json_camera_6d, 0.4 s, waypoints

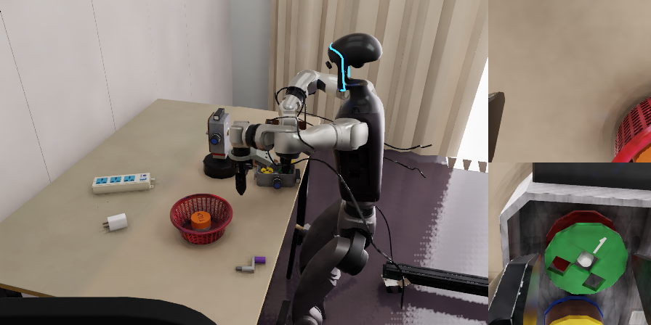R 133 21 1348, -2 87 50, -1 50 -87, 47. L -4 61 1187, 2 86 51, -8 51 -86, 81. Camera 756, 0 -86 -51
{"right": {"position": [0.133, 0.021, 1.348], "rotation": [1.000, 0.022, 0.004, -0.007, 0.497, -0.867], "gripper": 0.047}, "left": {"position": [-0.004, 0.061, 1.187], "rotation": [0.997, 0.025, -0.077, -0.079, 0.511, -0.856], "gripper": 0.081}}

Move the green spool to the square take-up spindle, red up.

{"right": {"position": [0.134, 0.022, 1.348], "rotation": [1.000, 0.018, 0.000, -0.009, 0.499, -0.867], "gripper": 0.003}, "left": {"position": [0.001, 0.057, 1.197], "rotation": [0.996, -0.006, -0.087, -0.069, 0.551, -0.832], "gripper": 0.055}}
